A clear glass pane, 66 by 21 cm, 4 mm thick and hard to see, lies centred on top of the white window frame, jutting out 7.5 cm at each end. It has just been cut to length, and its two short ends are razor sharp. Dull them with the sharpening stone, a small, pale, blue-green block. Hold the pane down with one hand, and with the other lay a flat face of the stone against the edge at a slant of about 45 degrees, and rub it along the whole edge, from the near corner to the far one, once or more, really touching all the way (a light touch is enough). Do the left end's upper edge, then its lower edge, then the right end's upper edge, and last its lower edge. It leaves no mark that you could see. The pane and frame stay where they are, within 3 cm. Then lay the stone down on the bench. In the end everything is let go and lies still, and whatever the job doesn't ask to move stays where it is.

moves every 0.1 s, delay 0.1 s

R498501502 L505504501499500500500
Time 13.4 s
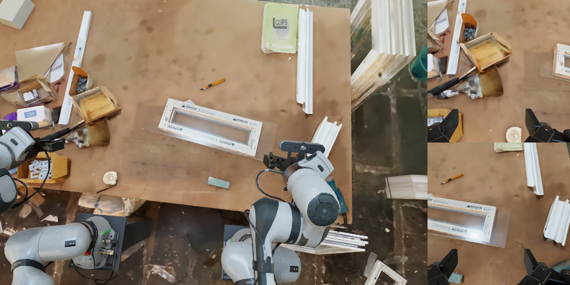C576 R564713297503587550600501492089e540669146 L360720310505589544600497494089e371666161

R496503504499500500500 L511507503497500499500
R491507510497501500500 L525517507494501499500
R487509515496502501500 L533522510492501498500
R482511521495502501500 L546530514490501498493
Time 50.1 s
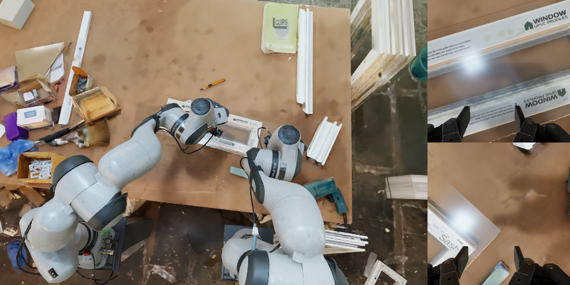C576 R567778306510600500542496409066e543640214 L499793342507600503587495450064e421673262

R451510483503526491500 L485513524497482505500
R451510482503527491500 L489515517498488503500
R455510484502525492500 L496513506498494501500
R459512485502522493500 L500512501
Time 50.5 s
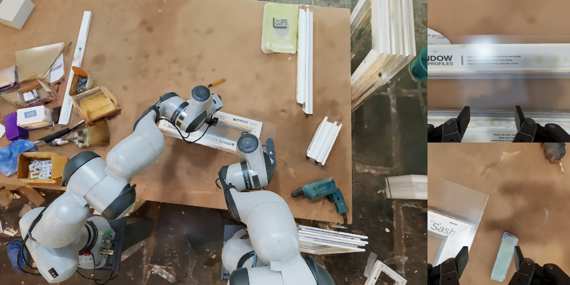C576 R546782299521598497502497400066e537640211 L492799351500600501596500473064e424681267

R468515489502518494500 L502507500
R473517492501514495500 L501504500
R483515496501510497500
R490514498501506498500
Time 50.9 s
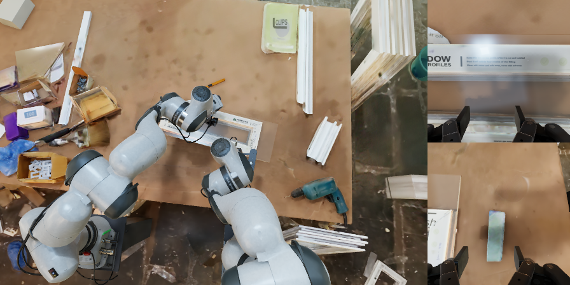C576 R533788293528596493477499403066e535640215 L492801352499600500596501474064e424683268

R496511500 L502501499
R498508501 L501501499
R500503502
R500501501
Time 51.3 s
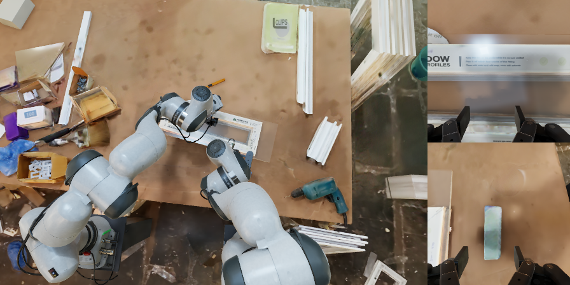C576 R531791293529596492474500404066e535641220 L492801352500600500596500474064e424683268

hold
hold
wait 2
R501507501 L501500500
R502512500
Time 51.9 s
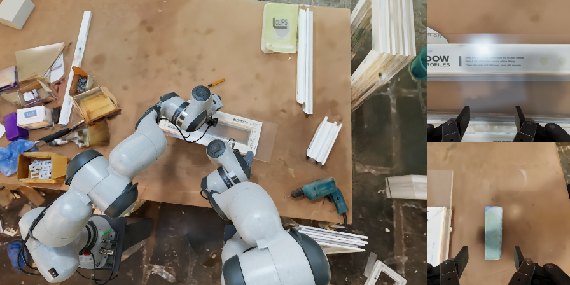C576 R531792293529596493474501404066e536641222 L493801352500600499596500473064e424683268

R504523500 L501501500501500501500
R506529501500499501500 L501501500
R507530501 L501502501
R508526501 L500502502
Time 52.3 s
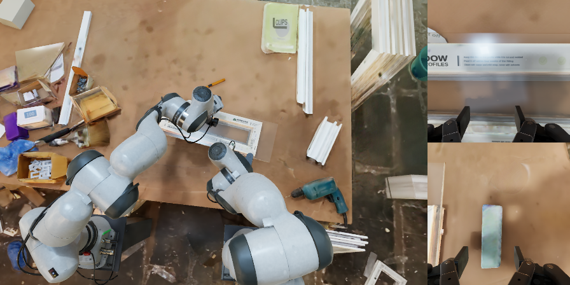C576 R533801292528596492474500403066e539643231 L493802351499600500596501473064e425683268

R507519501 L499502502
R505517500 L500501501
R503512501500499500487 L501501500
R502508501500499500487 L500502500
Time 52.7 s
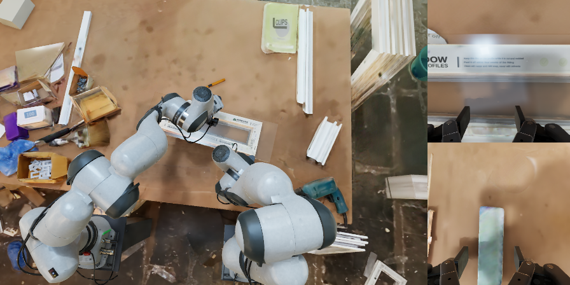C576 R536810292528596493475500403064e544646242 L493802352499600500596501473064e425684268

R501502501500500499460 L500503500
R501501501500500499460 L500502500
R500500501500500500460 L500502500
R501501501500500500460 L500503500
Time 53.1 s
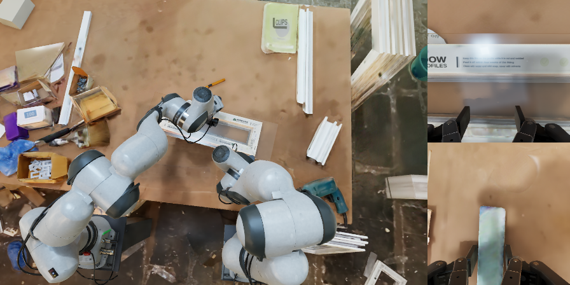C576 R536811292528596493475500403039e544647244 L493803352499600500596501473064e425684268

R501501500500500500465 L500503500
R501501500500500500465e494500500 L500504500
R501501500500500500465e493500500 L500504500
L500504500
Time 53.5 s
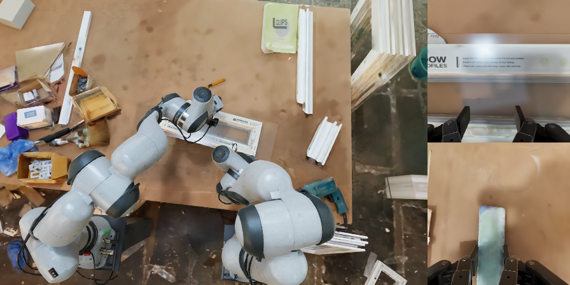C576 R536811292528596493475500403035e543647244 L493803352499600500596501473064e425684268

L500504500
L500504500
L500504500
L500504500
L500504500
L500504500
L500504500
L500504500
R501498500 L500504500
R501494500 L500504500
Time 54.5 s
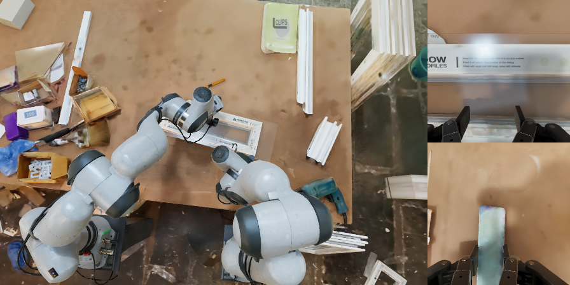C576 R536811292529596493475500403035e542647243 L493803352499600500596501473064e425684268

R501484500 L500504500
R501475500500500501490 L500505500
R509468501502500505490 L500505500
R516468503503501510490 L499505500
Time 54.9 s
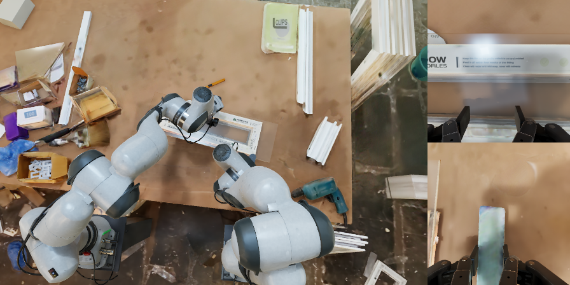C576 R536804293526596493475500403035e541644235 L493803352499600500596501473064e425684268

R529470505505501518490 L499505499
R533473507506500523490 L499505499
R544475511508500531490e518496471 L498505499
R554474514511501537490e527498483 L498505498
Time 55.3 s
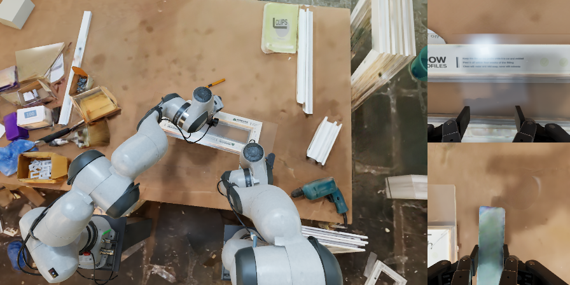C576 R547794295506600498473500404035e541640220 L493803352499600500596501473064e425684268

R558474517513501542490e531501498 L498506498
R561474520515501545490e534504515 L497506498
R554479522516501542490e532507529 L497506498
R546484524517501537490e530510541 L497506497
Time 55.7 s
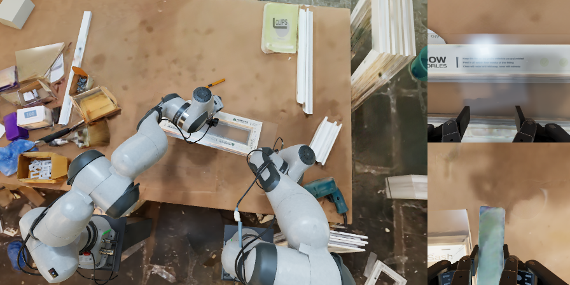C576 R561789297471596504472495404035e549641219 L493803352499600500596501473064e425684268

R530494522514501526490e521511541 L497506497
R513505516508501514490e512510533 L496506497
R493512508502499503490 L496506497
R487510505 L496506497
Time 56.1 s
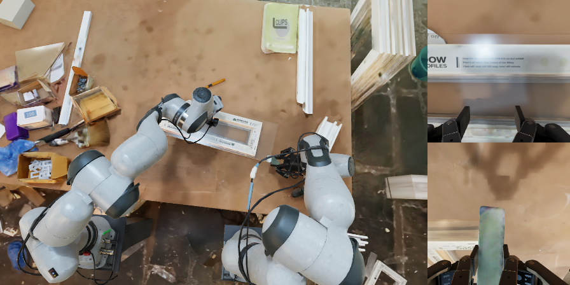C576 R572789302445582516471499404035e556644232 L493803352499600501596501473064e425684268

R495504503 L496506497
R499503501 L496506497
R499501502 L496506497
R499499503 L496506497
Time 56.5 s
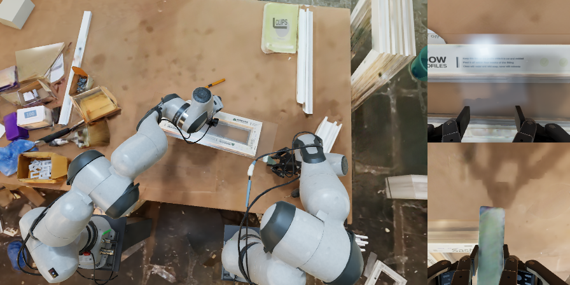C576 R569791303445582516471500404035e556645234 L493803352500600501596501473064e425684268

R499498502 L496506497
R499499502 L496506497
L496506497
L496506497
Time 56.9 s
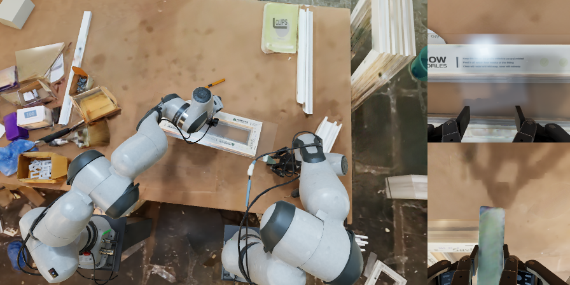C576 R569791303445582517471500404035e556645235 L493803352500600501596501473064e425684268

L496506497
L496506497
R499500500 L496506497
R498500500 L496506497
R496502500 L496506497
R495503501 L496506497
R495503501 L496506497
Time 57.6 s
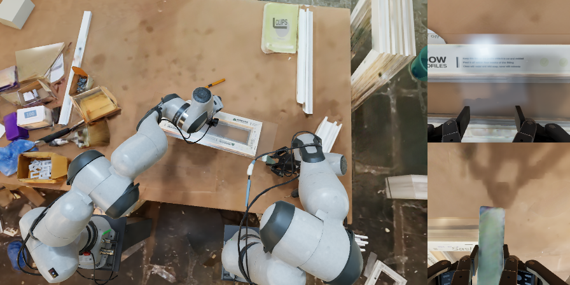C576 R568791304445582517471500404035e555645235 L493803352500600501596501473064e425684268

R496504501 L496506497
R498503503 L496506497
R499503505500501500490 L496506497
R501503510 L496506497
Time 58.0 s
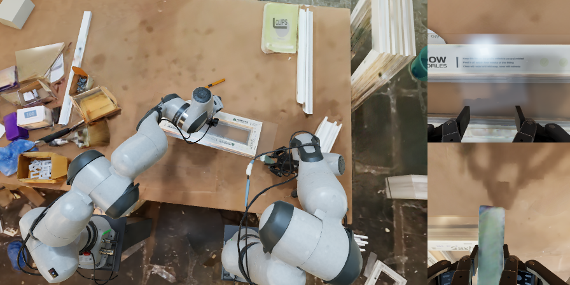C576 R567792304445582517471501404035e555645235 L493803352500600501596501473064e425684268

R503503512500500501490 L496506497
R503502513 L496506497
R503501512500500502490 L496506497
R503501512 L496506497
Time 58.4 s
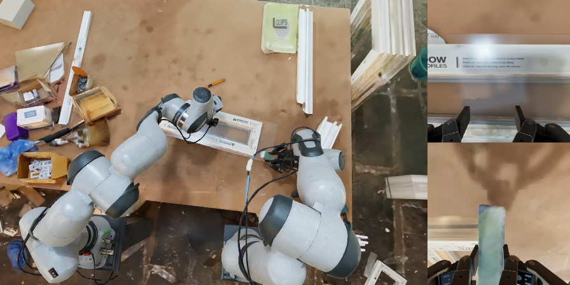C576 R568792309444581517471500404035e556646239 L493803352500600501596501473064e425684268

R503501511500500502490 L496506497
R503502512 L496506497
R503501512500500502490 L496506497
R503501512 L496506497
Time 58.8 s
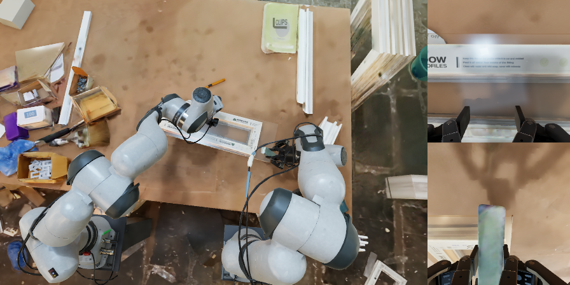C576 R569792313442580518471500404035e557648243 L493803352500600501596501473064e425684268

R503501512500500502490 L496506497
R503502511 L496506497
R503502512500500502490 L496506497
R503501512 L496506497
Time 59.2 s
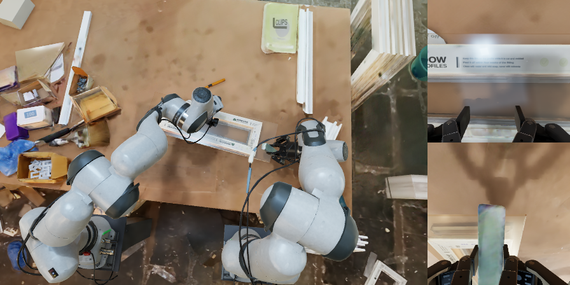C576 R570792318440578518471500404035e557650247 L493803352500600501596501473064e425684268

R504501512501500502490 L496506497
R503501511 L496506497
R503502511 L496506497
R503502512500500501490 L496506497
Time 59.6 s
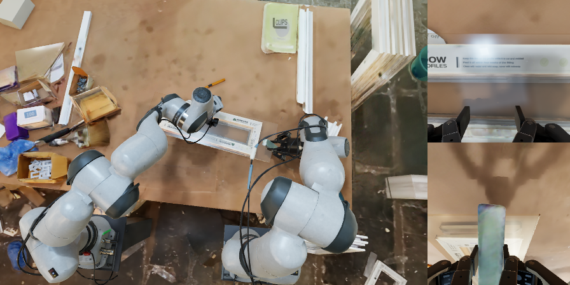C576 R571792323439577519471501404035e558652250 L493803352500600501596501473064e425684268

R503501512500501502490 L496506497
R504502512 L496506497
R503502512500500502490 L496506497
R502501512 L496506497
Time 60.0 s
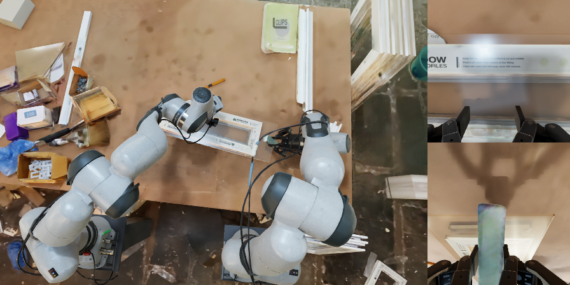C576 R572793328438576520471500404035e559655253 L493803352500600501596501473064e425684268

R503501512500500502490 L496506497
R504501512 L496506497
R504501511500500502490 L496506497
R503502512 L496506497
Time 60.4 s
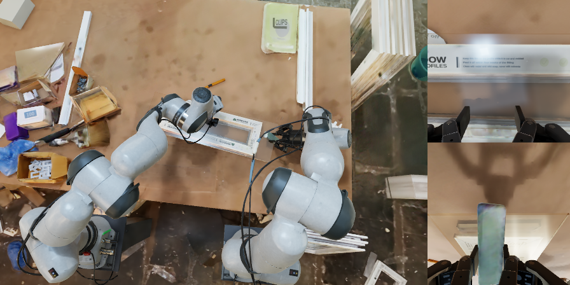C576 R573793333436574520471500404035e561657256 L493803352500600501596501473064e425684268

R503502511500500502490 L496506497
R503502512 L496506497
R503501512501500502490 L496506497
R503501512 L496506497
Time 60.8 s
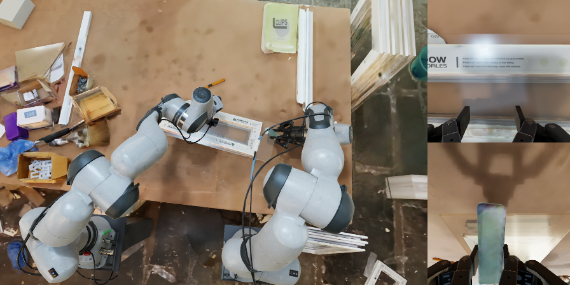C576 R574793337435573520471500404035e562660259 L493803352500600501596501473064e425684268

R503501511 L496506497
R503502512500500502490 L496506497
R503501512 L496506497
R504502512 L496506497
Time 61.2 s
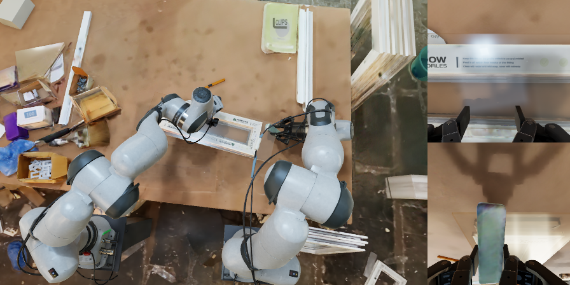C576 R575793342433571520471500404035e563662262 L493803352500600501596501473064e425684268

R503502512500500501490 L496506497
R502501511 L496506497
R504502512500500502490 L496506497
R504502511 L496506497
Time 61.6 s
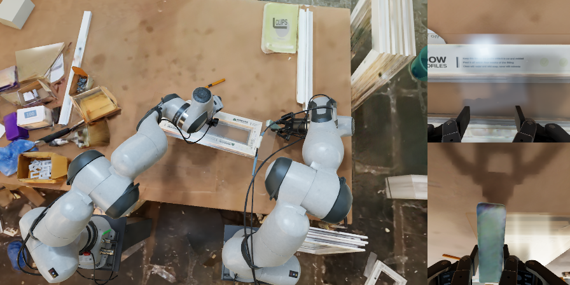C576 R576793347432570521471501404035e564665264 L493803352500600501596501473064e425684268

R503501512500500502490 L496506497
R503501512500501502490 L496506497
R503501512 L496506497
R504502511500500502490 L496506497
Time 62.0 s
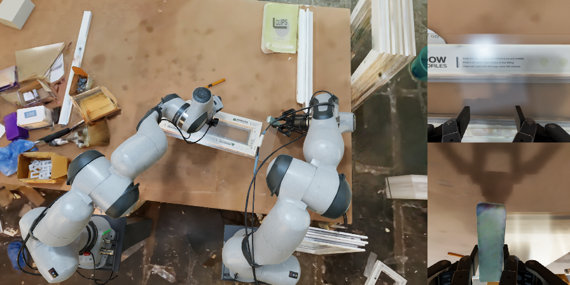C576 R578793352431569521471500404035e566669267 L493803352500600501596501473064e425684268

R503501512 L496506497
R503502512500500502490 L496506497
R503502512 L496506497
R503501511501500502490 L496506497
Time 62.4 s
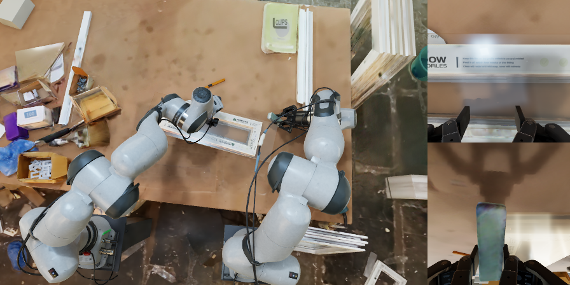C576 R579793356429567521471500404035e568672269 L493803352500600501596501473064e425684268

R504500512 L496506497
R504495509 L496506497
R505490508 L496506497
R504488505 L496506497
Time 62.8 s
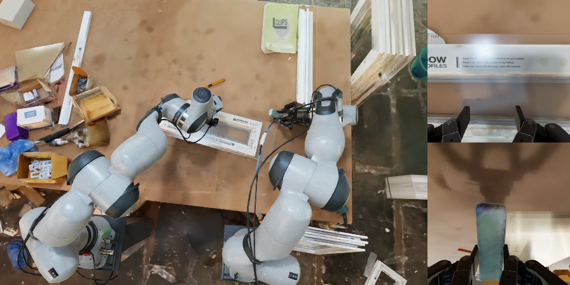C576 R580792361428566522471501404035e569675271 L493803352500600501596501473064e425684268

R504490502 L496506497
R502496499 L496506497
L496506497
R500502498 L496506497
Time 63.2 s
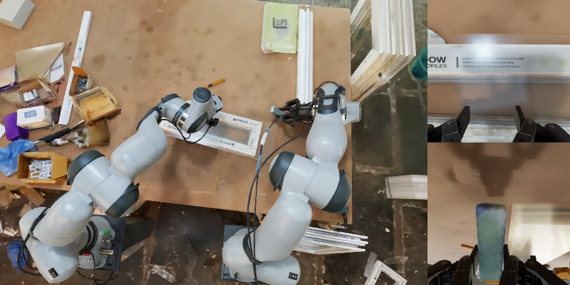C576 R581788362428566522471501404035e569674270 L493803352500600501596501473064e425684268

R501502499 L496506497
L496506497
L496506497
L496506497
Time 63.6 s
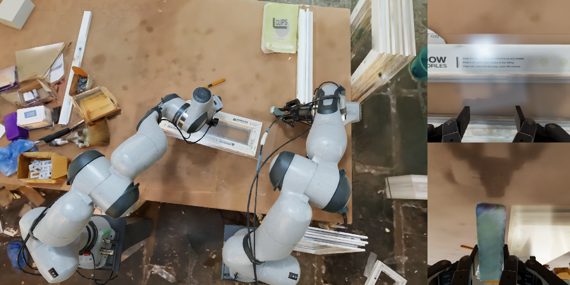C576 R581789362428566522471500404035e569674270 L493803352500600501596501473064e425684268

L496506497
L496506497
R500500497501497499490 L496506497
R501500495502493497490 L496506497
R502499489504485492490 L496506497
R503499485506479488490 L496506497
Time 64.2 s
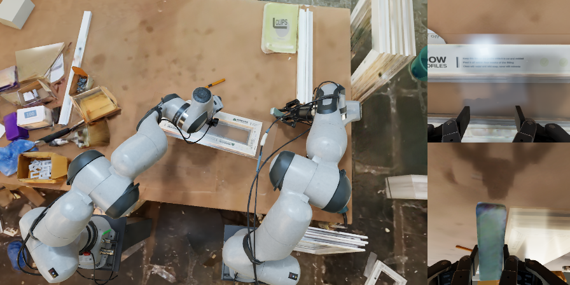C576 R582789360429568518480504402035e569674270 L493803352500600501596501473064e425684268

R503498480508474485490 L496506497
R504498478509471483490 L496506497
R505499476509470483490 L496506497
R505499477509470483490 L496506497
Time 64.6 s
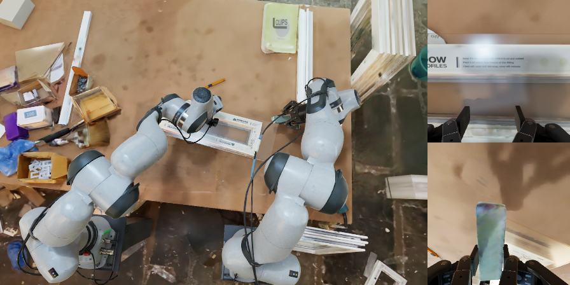C576 R584788352442582500522516404035e564669268 L493803352500600501596501473064e425684268

R505500476510470483490 L496506497
R505499476510470482490 L496506497
R504499476510471482490 L496506497
R505499476510470482490 L496506497
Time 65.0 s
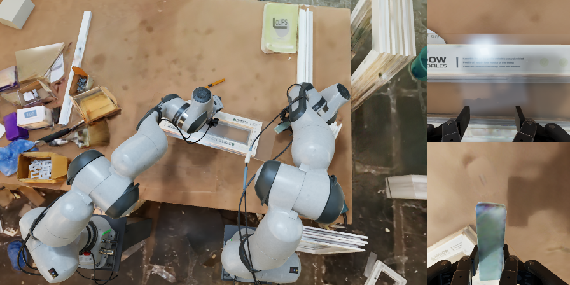C576 R586788343467594492567517427035e556660261 L493803352500600501596501473064e425684268

R506500475509470483490 L496506497
R506499475507470484490 L496506497
R505500475502469487490 L496506497
R504502474498469488490 L496506497
